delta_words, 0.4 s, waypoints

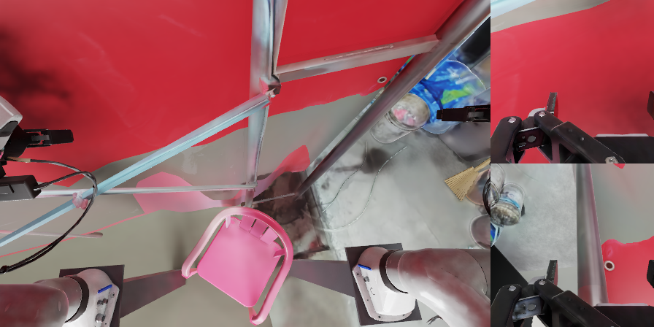R 518 507 319, -2 86 51, -100 2 -6, 87. L -414 526 250, -3 88 47, -100 1 -8, 87. Camera 2260, 3 94 35, 100 -4 0

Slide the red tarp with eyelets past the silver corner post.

R left 41 up 19 tipaway 2 ccw 1 close 42 L right 7 up 11 away 4 tipaway 1 close 44
